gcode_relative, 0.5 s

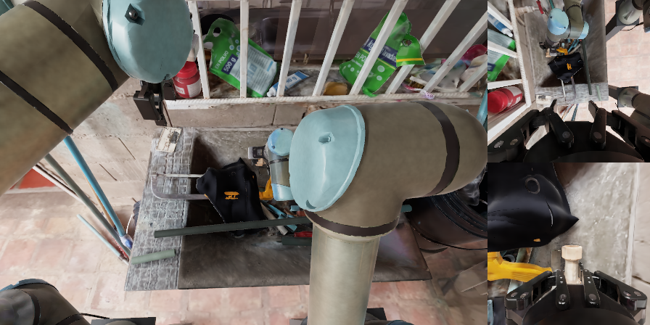R 590 -127 -52, 40 0 -92, 92 0 40, 31. L 450 146 377, 0 1 -100, -99 11 1, 71. Camera 80 -1 757, 53 -3 -85, -3 -100 1

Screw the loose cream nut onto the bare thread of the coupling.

T1 G91 G1 X1.6 Y-0.1 Z-3.7 A0.0 B0.0 C0.0 S0.4
T2 G91 G1 X0.0 Y0.0 Z0.0 A0.0 B0.0 C0.0 S70.2
